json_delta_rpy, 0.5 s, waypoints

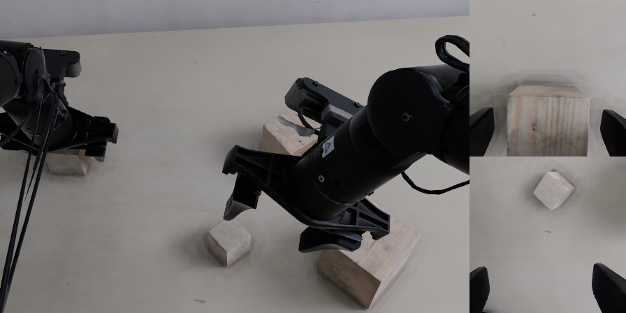R 272 -38 172, 11 44 -89, -21 -87 -45, 79. L 479 218 33, 25 -4 -97, -15 -99 0, 84. Camera -18 12 686, 59 -3 -81, -5 -100 0

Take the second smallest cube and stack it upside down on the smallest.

{"right": {"position": {"x": 0.2, "y": -0.4, "z": -0.6}, "rotation": {"roll": 0.0, "pitch": 0.4, "yaw": -0.1}}, "left": {"position": {"x": 1.1, "y": 0.1, "z": -0.8}, "rotation": {"roll": 0.0, "pitch": -0.6, "yaw": -0.2}, "grip": 0.85}}
